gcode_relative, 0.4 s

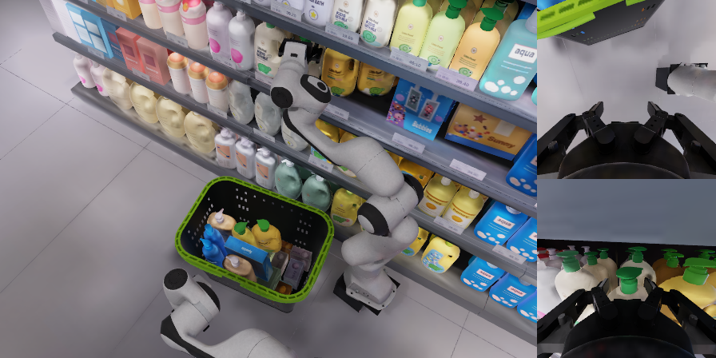R 538 -523 968, 43 -88 -19, -90 -43 0, 71. L 322 304 444, -5 2 -100, -100 3 5, 85. Camera -166 485 1991, 36 -42 -83, -76 -65 0

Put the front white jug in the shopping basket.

T1 G91 G1 X-0.3 Y0.1 Z0.4
